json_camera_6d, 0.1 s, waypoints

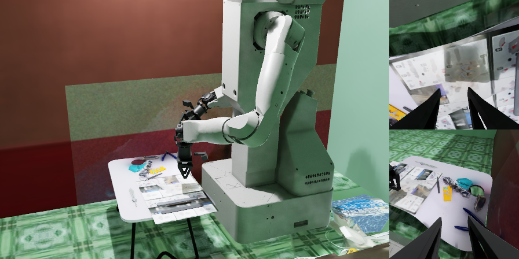R -62 -13 2213, -66 66 -35, -64 -26 72, 40. L -45 204 1966, 1 93 36, 5 36 -93, 41. Camera 926, 0 -94 -34
{"right": {"position": [-0.062, -0.013, 2.213], "rotation": [-0.385, -0.701, -0.600, -0.641, -0.264, 0.721], "gripper": 0.040}, "left": {"position": [-0.045, 0.204, 1.966], "rotation": [0.999, -0.023, 0.041, 0.046, 0.361, -0.932], "gripper": 0.041}}

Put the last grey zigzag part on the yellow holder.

{"right": {"position": [-0.060, -0.012, 2.210], "rotation": [-0.391, -0.701, -0.597, -0.637, -0.263, 0.725], "gripper": 0.040}, "left": {"position": [-0.033, 0.229, 1.946], "rotation": [1.000, -0.004, -0.011, -0.009, 0.344, -0.939], "gripper": 0.042}}
